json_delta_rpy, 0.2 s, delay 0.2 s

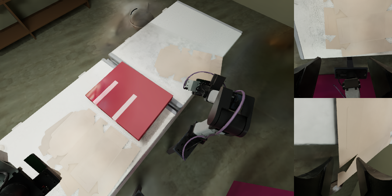R 135 -542 16, 51 -49 -71, 32 -65 69, 42. L 270 270 303, 47 0 -88, -2 -100 -1, 87. Camera 90 18 777, 29 -31 -91, -72 -69 0

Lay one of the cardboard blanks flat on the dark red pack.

{"right": {"position": {"x": -0.1, "y": -0.7, "z": 0.7}, "rotation": {"roll": 0.3, "pitch": 0.2, "yaw": 0.0}, "grip": 0.48}}
